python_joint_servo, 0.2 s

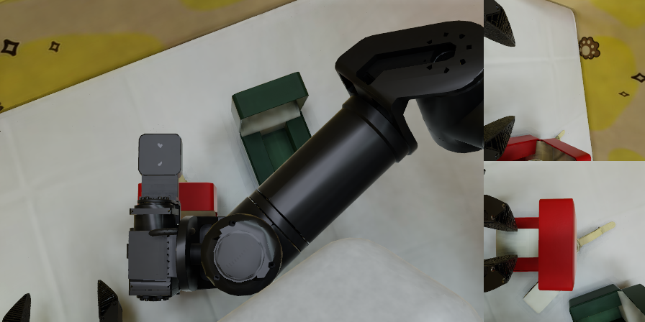R joints -73 -11 107 -119 -148 -43 -85, 267 70 104, 10 -3 -99, -33 -94 0, 32. L joints 58 14 4 -143 10 26 1, 276 231 92, 81 -12 -57, -16 -99 -2, 92. Camera 159 15 1013, 21 -8 -97, -34 -94 0
right.servo_j([-1.269, -0.192, 1.876, -2.072, -2.577, -0.744, -1.482])
right.gripper.move(0.032)
left.servo_j([1.013, 0.243, 0.077, -2.500, 0.178, 0.445, 0.013])
left.gripper.move(0.092)

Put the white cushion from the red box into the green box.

right.servo_j([-1.270, -0.191, 1.876, -2.073, -2.577, -0.746, -1.482])
right.gripper.move(0.022)
